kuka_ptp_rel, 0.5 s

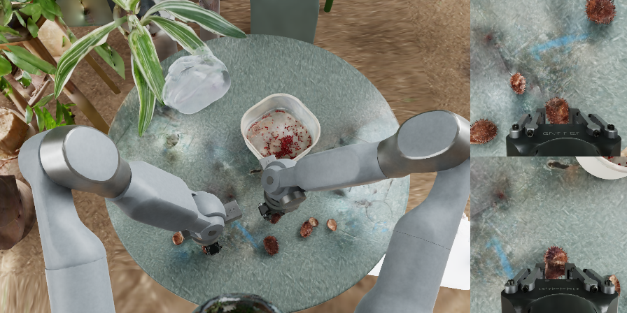R joints -139 -66 68 110 160 -20 40, 364 -126 39, 1 -1 -100, 25 -97 1, 27. L joints -46 -83 118 -115 -125 30 -15, 299 58 35, 0 0 -100, -94 -35 0, 33. Camera 31 -3 1242, 40 -2 -92, -8 -100 -1

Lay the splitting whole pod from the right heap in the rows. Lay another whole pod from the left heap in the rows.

R: PTP_REL {A1 -5.38, A2 1.77, A3 4.93, A4 -2.01, A5 -1.29, A6 -0.29, A7 4.53}
R: GRIP(17.0)
L: PTP_REL {A1 2.68, A2 -0.17, A3 -0.89, A4 0.80, A5 1.56, A6 0.33, A7 -1.13}
L: GRIP(22.3)
